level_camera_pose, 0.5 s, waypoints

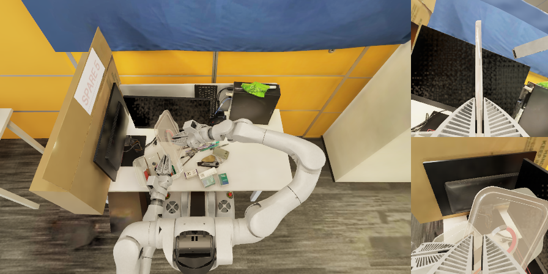R -147 1076 590, -77 61 20, 26 1 96, 13. L -195 1185 549, 11 1 99, 93 -36 -10, 10. Camera 1473, 1 87 49, 100 -1 0
R463769398423561520526501596013 L451796387511501599593464490010

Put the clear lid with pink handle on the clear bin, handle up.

R486785399422562511486466593016 L446793380505507600598518494000
